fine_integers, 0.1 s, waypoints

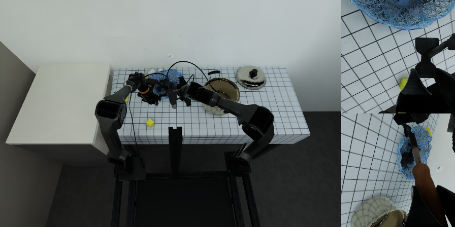R 319 -5 246, 56 23 -80, 75 26 60, 30. L 333 146 117, 0 -27 -96, -40 -88 25, 33. Camera -197 43 1008, 46 1 -89, -3 -100 -2
31904,-487,24560,15485,21997,7590,2969,33306,14576,11749,28129,-5909,800,3281

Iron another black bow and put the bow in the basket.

31698,-753,24013,15515,21997,7483,0,33264,14572,11804,28123,-5950,857,0
